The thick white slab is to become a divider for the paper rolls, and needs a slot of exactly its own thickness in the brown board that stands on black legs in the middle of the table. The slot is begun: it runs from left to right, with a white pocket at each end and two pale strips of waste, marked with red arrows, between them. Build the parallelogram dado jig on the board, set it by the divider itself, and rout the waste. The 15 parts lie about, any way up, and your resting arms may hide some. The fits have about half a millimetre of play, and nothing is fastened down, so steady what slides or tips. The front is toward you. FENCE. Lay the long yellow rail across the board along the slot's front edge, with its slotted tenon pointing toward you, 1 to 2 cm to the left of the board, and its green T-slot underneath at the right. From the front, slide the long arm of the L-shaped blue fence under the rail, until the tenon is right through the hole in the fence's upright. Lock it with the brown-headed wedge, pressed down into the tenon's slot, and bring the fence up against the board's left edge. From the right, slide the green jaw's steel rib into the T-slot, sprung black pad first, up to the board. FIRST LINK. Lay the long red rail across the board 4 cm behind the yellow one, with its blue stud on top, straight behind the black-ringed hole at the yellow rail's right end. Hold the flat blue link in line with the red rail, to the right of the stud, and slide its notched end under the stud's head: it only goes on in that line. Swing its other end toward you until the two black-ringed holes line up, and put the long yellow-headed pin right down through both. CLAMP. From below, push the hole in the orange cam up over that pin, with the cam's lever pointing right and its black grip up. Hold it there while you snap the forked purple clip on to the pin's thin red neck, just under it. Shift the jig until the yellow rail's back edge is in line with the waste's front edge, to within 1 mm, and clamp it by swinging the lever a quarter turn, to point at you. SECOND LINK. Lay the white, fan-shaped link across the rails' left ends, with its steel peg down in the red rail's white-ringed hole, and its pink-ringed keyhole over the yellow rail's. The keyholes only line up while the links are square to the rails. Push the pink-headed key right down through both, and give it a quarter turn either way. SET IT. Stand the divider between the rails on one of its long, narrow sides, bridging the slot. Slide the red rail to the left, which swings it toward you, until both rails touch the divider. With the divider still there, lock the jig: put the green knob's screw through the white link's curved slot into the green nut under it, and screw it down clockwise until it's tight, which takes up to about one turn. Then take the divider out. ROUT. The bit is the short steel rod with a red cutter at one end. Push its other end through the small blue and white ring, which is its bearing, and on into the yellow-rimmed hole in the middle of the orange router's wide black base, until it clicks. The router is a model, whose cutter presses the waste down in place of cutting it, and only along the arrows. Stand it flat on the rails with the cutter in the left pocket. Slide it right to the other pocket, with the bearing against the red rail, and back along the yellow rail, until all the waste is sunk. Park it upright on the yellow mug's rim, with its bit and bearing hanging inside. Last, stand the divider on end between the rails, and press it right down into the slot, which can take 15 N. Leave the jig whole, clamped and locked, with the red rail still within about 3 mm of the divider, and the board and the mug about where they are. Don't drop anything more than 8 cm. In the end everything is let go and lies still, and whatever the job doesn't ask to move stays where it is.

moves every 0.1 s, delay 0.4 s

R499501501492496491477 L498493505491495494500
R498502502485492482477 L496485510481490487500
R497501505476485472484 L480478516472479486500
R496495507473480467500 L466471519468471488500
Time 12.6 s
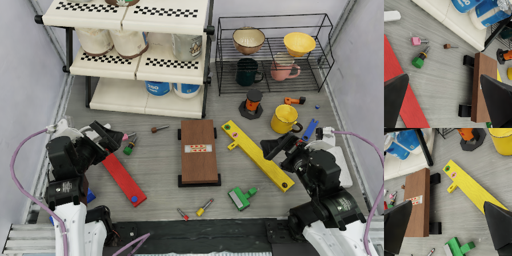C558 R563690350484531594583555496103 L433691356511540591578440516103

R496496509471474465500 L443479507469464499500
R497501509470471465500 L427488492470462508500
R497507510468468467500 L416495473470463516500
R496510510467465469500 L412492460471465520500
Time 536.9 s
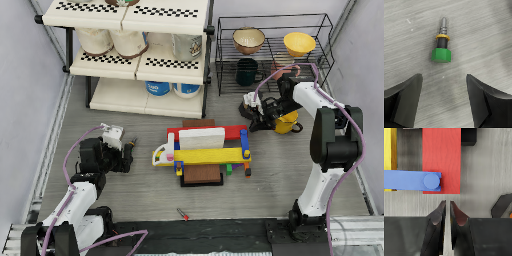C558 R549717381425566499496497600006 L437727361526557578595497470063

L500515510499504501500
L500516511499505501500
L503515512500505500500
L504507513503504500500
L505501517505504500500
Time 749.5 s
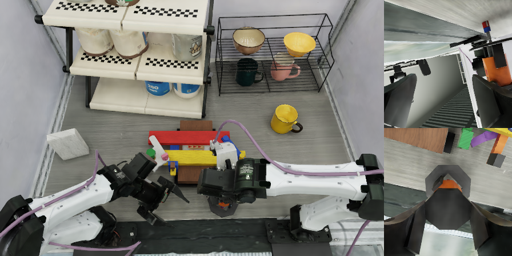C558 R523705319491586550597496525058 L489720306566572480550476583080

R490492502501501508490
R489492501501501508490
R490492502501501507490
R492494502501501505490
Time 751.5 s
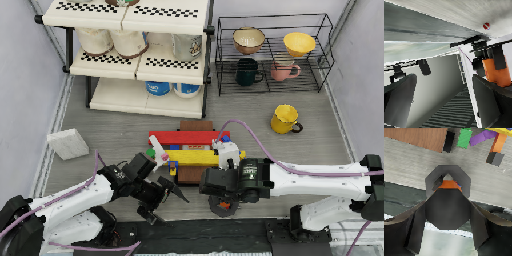C558 R523704319489586550597498525058 L489720306566572480550476583080

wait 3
R502487501
R502474501
R502458501
R504452500
R510456502499501503490
R515463503498501508490
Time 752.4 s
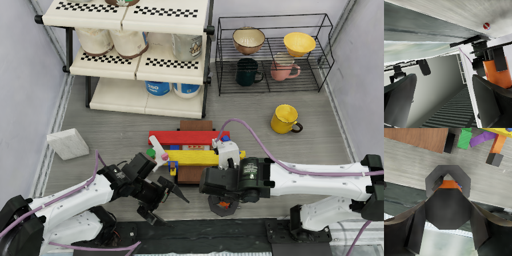C558 R522702320488585551597499524058 L489720306566572480550476583080

R515473505496501514490
R511475506494500519490
R502477505493498522490
R493481504492496524490
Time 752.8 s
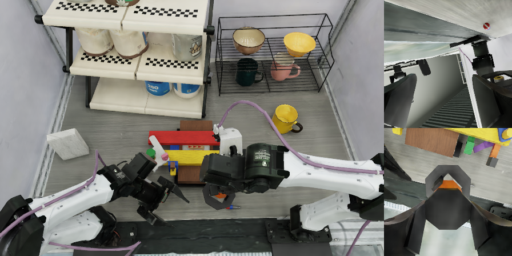C558 R520686320482584552597506524058 L489720306566572480550476583080

R486484503492494525490
R483485502492493526490
R481482501493492528490
R479477501494492530490
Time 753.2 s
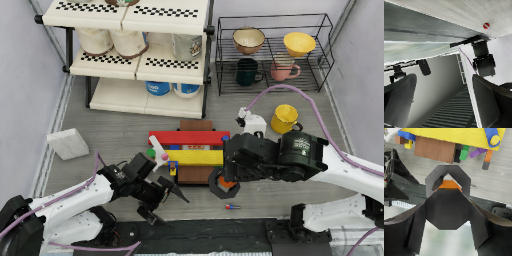C558 R527676325471580552596524517058 L489720306566572480550476583080

R477480502495491532490
R476483503495491533490
R475488503496490534490
R475488503497489535490
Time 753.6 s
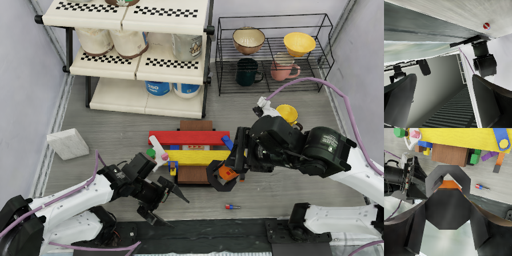C558 R528671328456575549589544512058 L489720306566572480550476583080

R474485503499489537490
R474481503500489538490
R474477503501489539490
R476474503501489540490
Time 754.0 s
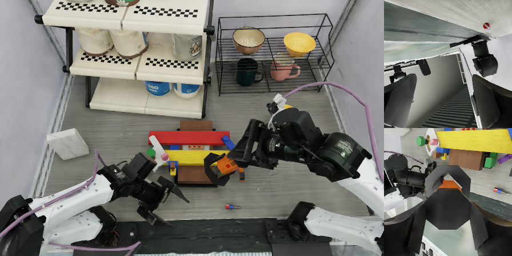C558 R529670332442566548576564505058 L489720306566572480550476583080

R478474503502489539490
R481472502503489538490
R483472498504488531490
R485470497505489530490
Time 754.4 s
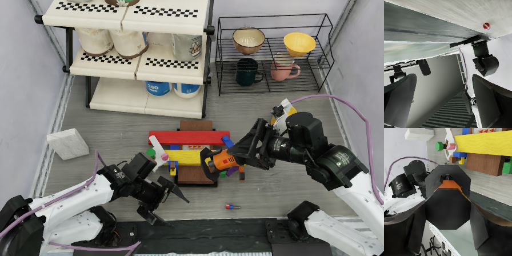C558 R528672335428551547557582499058 L489720306566572480550476583080

R488471496506489530490
R490475496506490528490
R493478495506491525490
R493476492507491519490
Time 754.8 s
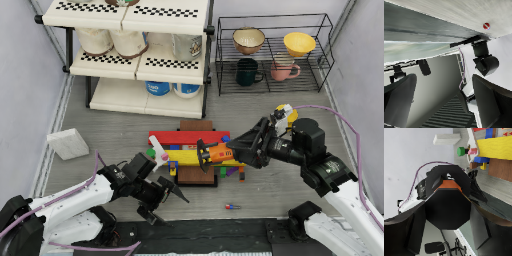C558 R526672339418532548534594494058 L489720306566572480550476583080

R494476490508490514490
R496480489508491510490
R496485488508491507490
R497490489507492505490
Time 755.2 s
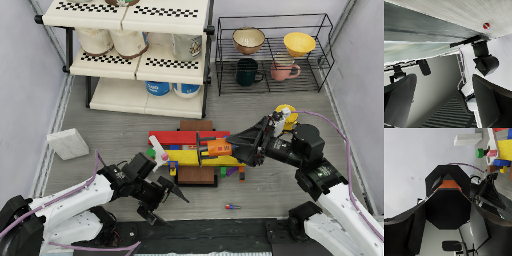C558 R524671342414516548514599492058 L489720306566572480550476583080

R497493489506492504490
R497494490505492504490
R497493492505494503490
R498492494505495503490
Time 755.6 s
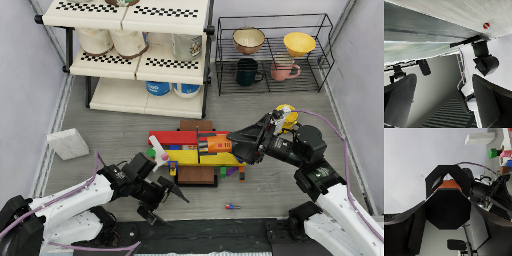C558 R524667341412509547507600494058 L489720306566572480550476583080

R499493496504497502490
R499496498
hold
R500502502
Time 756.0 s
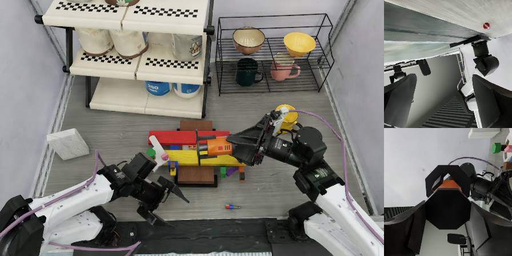C558 R523667339410506543505600497058 L489720306566572480550476583080

R500503502
R500503502
R501502502
R501502502
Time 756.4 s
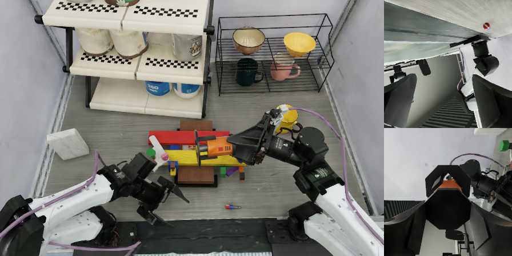C558 R523664338408502540503600501058 L489720306566572480550476583080

R500502502
R500502502
R500502501
hold
L503486494503506496460
L507471488506511493460
L508452481509518489468
L509438474510523486494
L503436467509527485500
L497440461509528487500
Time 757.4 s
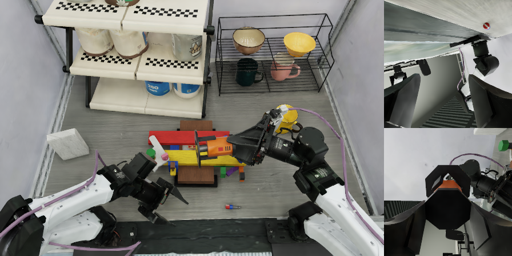C558 R523665338408503540503600500058 L489719306567572481551475583055

L493453459510529488500
L492462459512530488500
L493477463514530488500
L495487468516529489500
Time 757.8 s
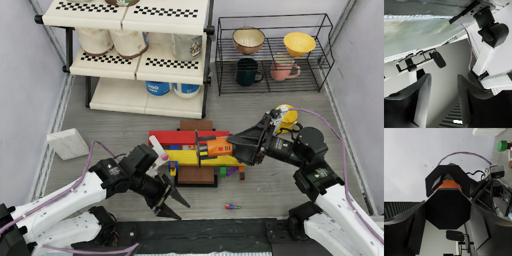C558 R523665339409503541503600499058 L493701302573565478559457568037

L498497473518529488500
L502504477520528488500
L505511481521528487500
L509515484523528485500
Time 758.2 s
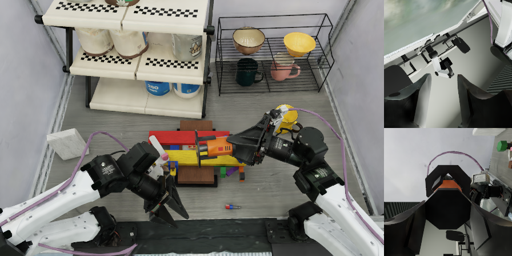C558 R523665339409503541503600499058 L492690293573560467568441544037

L512523488525527484500
L512530489526526484500
L512538491526525485500
L512542492527525485500
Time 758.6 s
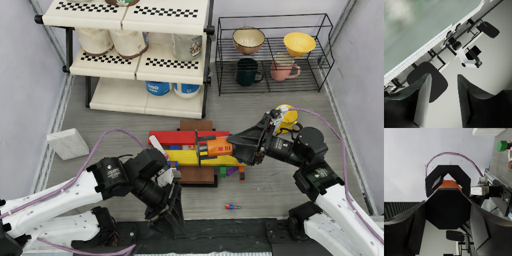C558 R523665339409503541503600499058 L492692286568560458571431515037

L514543494527524484500
L514543494528524482500
L515541497528523481500
L516540499528522479500
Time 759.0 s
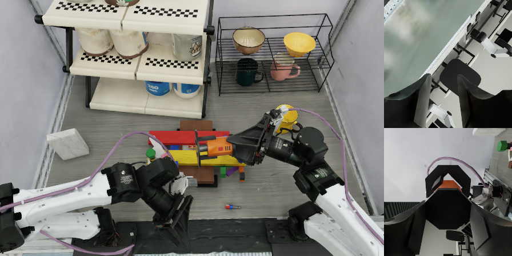C558 R523665339409503541503600499058 L495700281564562454561423483037

L518534503526519479500
L518531505524517480500
L517524506522514482500
L517520507520512483500
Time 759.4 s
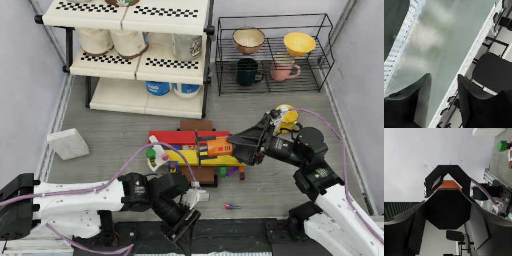C558 R523665339409503541503600499058 L497712278560565453545424453037

L514516506517510485500
L513514507515508487500
L511513506514507488500
L510511506513506489500
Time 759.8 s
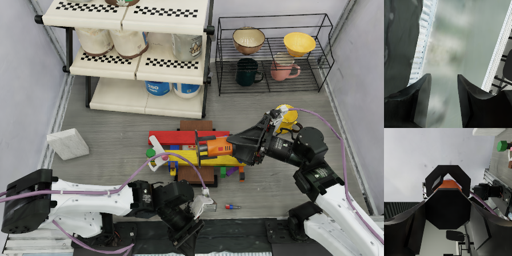C558 R523665339409503541503600499058 L501721279563565457526430433037

L509511505512505490500
L509510506510504491500
L509509506510504492500
L508508506509504492500
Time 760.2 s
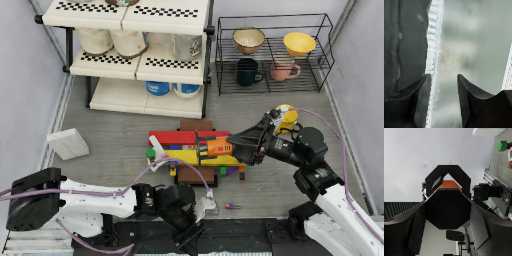C558 R523665339409503541503600499058 L503725281566563460514437423037

L507507506509503492500
L506507506508502493500
L506507506508502494500
L507506506508501494500
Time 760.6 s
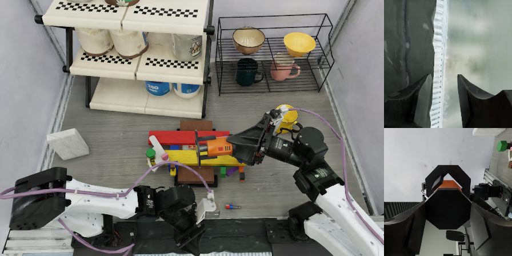C558 R523665339409503541503600499058 L505727283569562463508443418037

L506506507508501494500
L505506507507501494500
L505506508507501494500
L506506507507501494500
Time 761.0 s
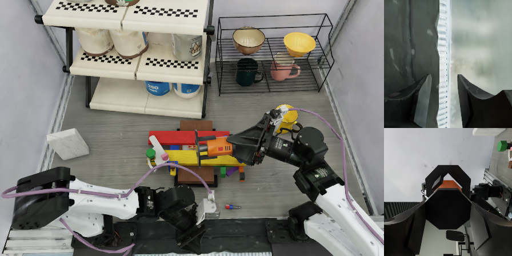C558 R523665339409503541503600499058 L507728284572561465504447415037

L506505508507501494500
L506504510507500494500
L506504511507500494500
L506504511507499494500
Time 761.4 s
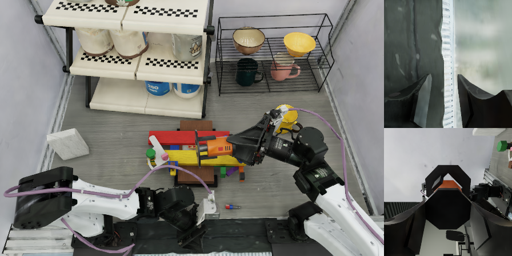C558 R523665339409503541503600499058 L508728286574559467501451413037

L506504511507499494500
L506504511507499494500
L506503512507499494500
L506503513508498494500
